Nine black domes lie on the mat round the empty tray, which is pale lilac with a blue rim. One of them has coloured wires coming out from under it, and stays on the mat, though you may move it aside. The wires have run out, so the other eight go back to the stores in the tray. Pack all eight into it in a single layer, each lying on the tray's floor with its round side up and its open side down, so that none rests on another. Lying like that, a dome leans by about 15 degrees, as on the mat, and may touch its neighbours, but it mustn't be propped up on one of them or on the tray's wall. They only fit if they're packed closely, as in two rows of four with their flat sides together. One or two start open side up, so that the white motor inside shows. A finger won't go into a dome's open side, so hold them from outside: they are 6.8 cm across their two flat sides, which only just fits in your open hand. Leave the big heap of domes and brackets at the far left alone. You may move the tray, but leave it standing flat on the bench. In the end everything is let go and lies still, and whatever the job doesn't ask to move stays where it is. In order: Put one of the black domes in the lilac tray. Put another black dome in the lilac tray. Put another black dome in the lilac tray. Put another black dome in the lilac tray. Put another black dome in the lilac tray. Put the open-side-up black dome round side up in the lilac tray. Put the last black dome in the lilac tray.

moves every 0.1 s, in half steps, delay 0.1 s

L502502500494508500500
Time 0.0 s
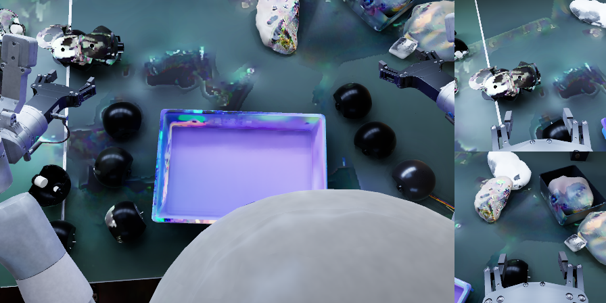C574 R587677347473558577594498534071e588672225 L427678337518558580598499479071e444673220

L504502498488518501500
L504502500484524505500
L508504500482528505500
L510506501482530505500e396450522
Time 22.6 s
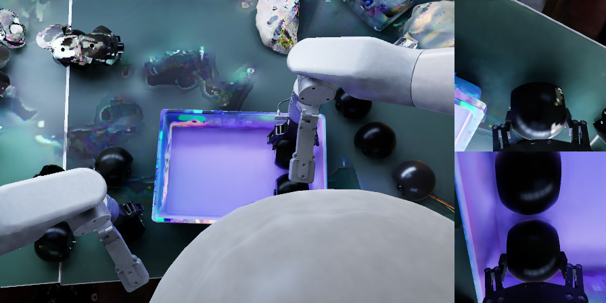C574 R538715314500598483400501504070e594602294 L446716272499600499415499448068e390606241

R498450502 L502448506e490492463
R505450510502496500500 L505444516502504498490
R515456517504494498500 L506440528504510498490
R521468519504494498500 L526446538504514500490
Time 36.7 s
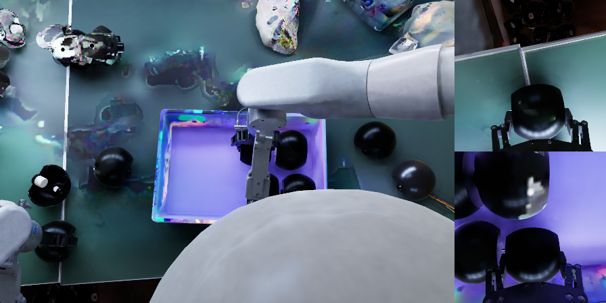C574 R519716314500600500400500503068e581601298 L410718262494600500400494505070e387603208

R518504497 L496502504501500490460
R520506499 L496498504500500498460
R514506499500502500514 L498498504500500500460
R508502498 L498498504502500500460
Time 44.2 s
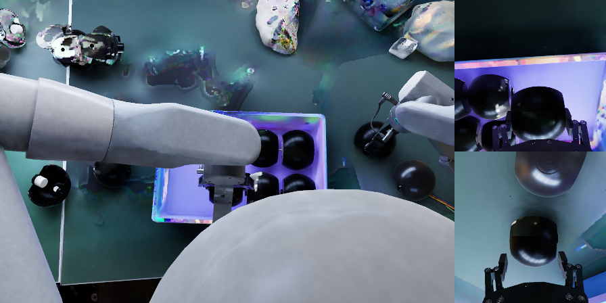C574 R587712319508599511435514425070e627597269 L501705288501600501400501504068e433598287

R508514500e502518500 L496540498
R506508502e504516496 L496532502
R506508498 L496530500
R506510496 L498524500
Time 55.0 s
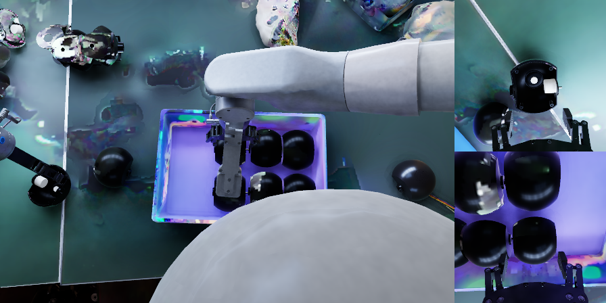C574 R507705314500600499400500504070e576601299 L407706297513599493412515546070e389599238

R564466508
R572472506502502500500
R546484505
R544488505e533470488
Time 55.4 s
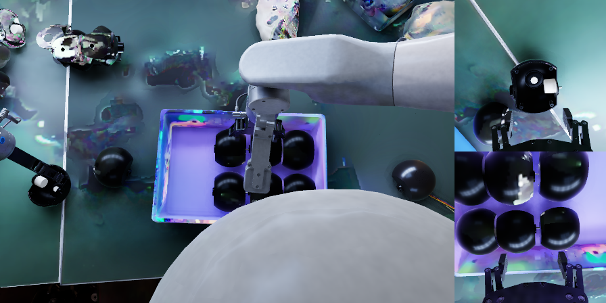C574 R517699314500600499400500504070e586595297 L407706297513599493412515546070e389599238

R560486502500502500500e543468483
R576482507
R548488505
R546490505
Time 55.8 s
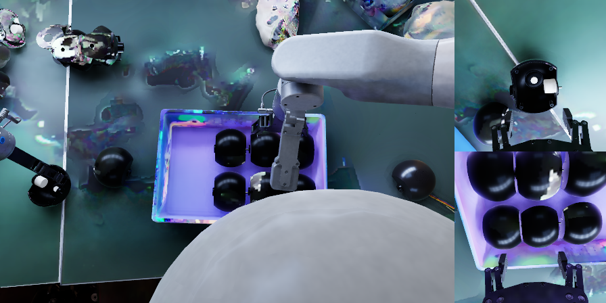C574 R529696315500600499400500506070e596590293 L407706297513599493412515546070e389599238

R560488502
R574484505502504500500
R546488503
R546490503 L502506498
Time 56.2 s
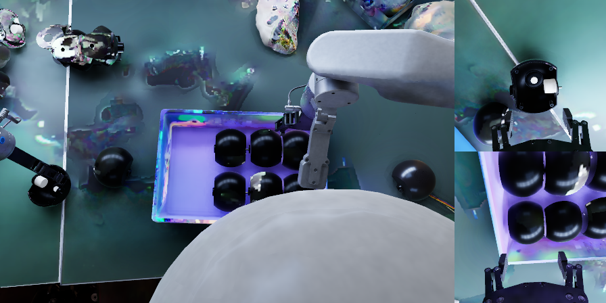C574 R541694315500600500400500507070e606588288 L407706297513599493412515546070e389599238

R560488502 L502514498
R574484505 L504516498500498498500
R546488503 L502510500
R546490503500504500500 L500508500
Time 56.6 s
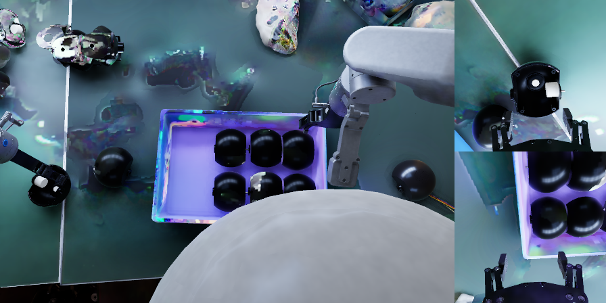C574 R552691315500600500400500507070e614587281 L407708297514599493412516545070e389600238

R560488502 L502510500
R574484505 L502512500500498500500
R548488503 L502508500
R546490503 L500504502
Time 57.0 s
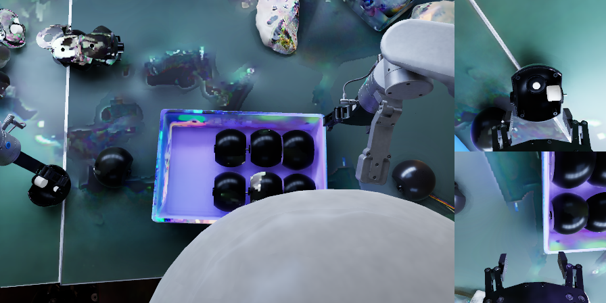C574 R562689315500600499400500507070e621586275 L408710296514599493412516545070e389600238

R560488500500502500500 L500504502
R574484503e545520445 L500504502
R546490503e530518462 L500504502
R544492503 L502504502
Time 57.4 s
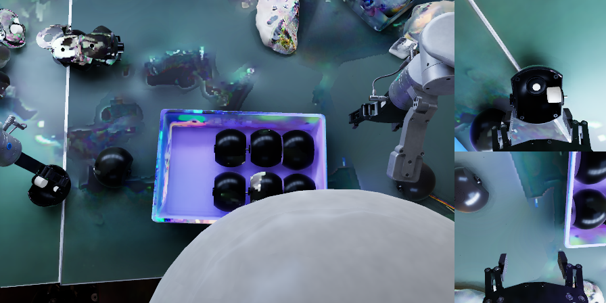C574 R575686316500600499400500508070e628588266 L408711296514599493412516545070e389600239

R560488502502502500500 L502504502
R568486504 L502504502
R546490503
R538492502 L500504502
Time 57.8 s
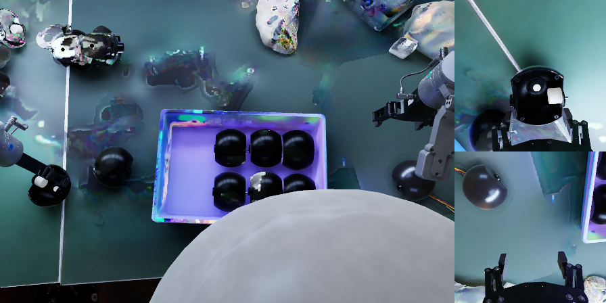C574 R586684316500600500400500509070e633591258 L408712296514599493412516545070e389601239

R538492502 L500506502
R536494502500504500500 L500506500
R528494502 L502504498
R522496501 L502504496
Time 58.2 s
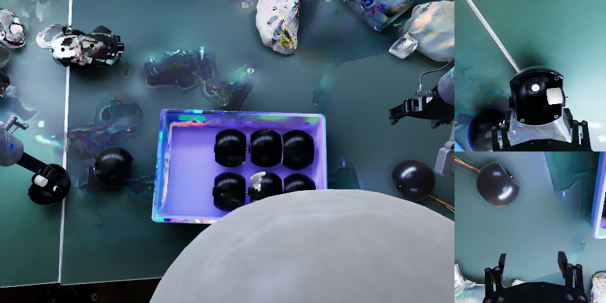C574 R592683316500600500401500510070e635592254 L408712297514599494412515545071e389601240

R514498501 L502504496
R512498501 L502506496
R512498501 L502508496
R514498501 L502508496
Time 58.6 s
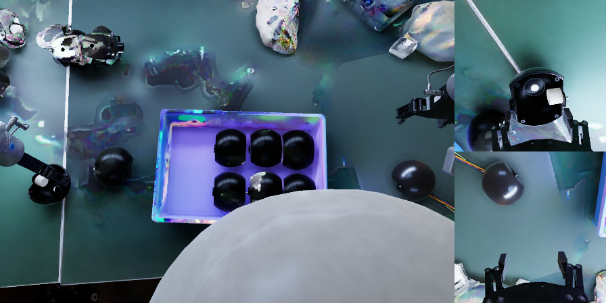C574 R595682316499600500401499511070e636592253 L408713297514599494412515545071e389601240

R514498501 L500506498
R516498501 L500506498
R514498501 L500506498
R508500500 L502504498
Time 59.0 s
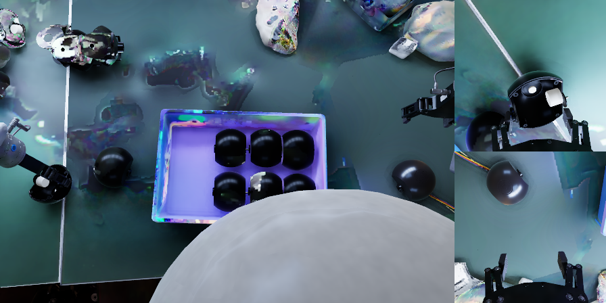C574 R597681316499600500401499511070e637593251 L408714296514599493412516545071e389601240

hold
hold
hold
L500496500
L498492502
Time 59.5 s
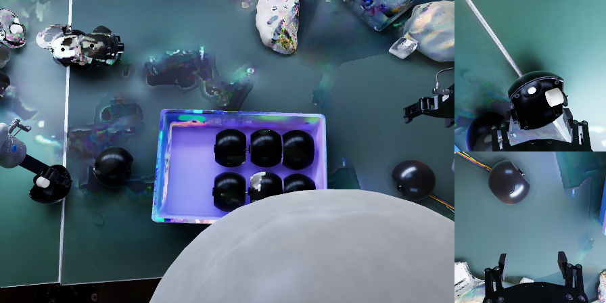C574 R598681316500600500401500511070e637593251 L408714296514599493412516544071e389601240

L496482502
L494474506
L494468508
L494464508
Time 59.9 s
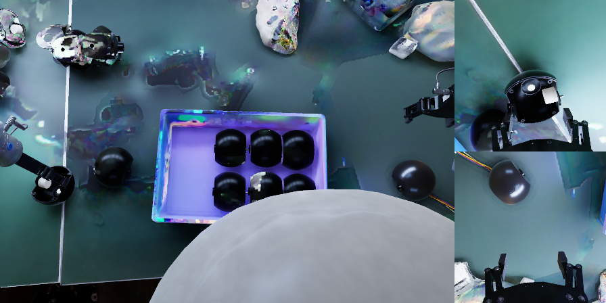C574 R598682316500600500401500511070e637593251 L408711296514599492412516544071e389600239

L496480506
L498496506
hold
hold
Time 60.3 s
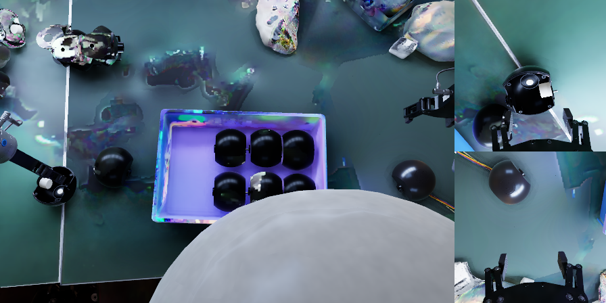C574 R598682316500600500401500511070e637593251 L407708297514599493412516544071e389599238

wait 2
L502502504500494500500
L508504504498488500500
L510510507498486500500
L512516507500484498500
L506514502500484500500
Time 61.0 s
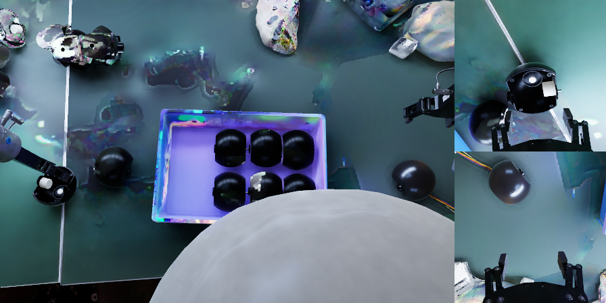C574 R598682316500600500401500511070e637593251 L409709298515599494408517536071e389600239

L502510500500486500500
L502508500500494500500
L498508500
L500506502
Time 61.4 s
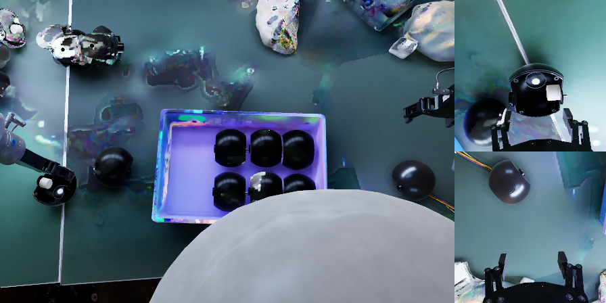C574 R598682316500600500401500511070e637593251 L410712298516599495406517529071e389602239

L502506500
L502508500
L502508500
L502510500
